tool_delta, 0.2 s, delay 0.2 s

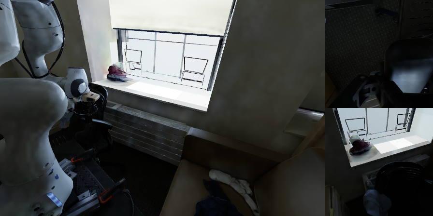R -432 523 679, 0 100 -3, -69 2 72, 50. Camera 498, 3 48 87, 100 -7 0

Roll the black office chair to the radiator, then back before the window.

R563520503497499543460
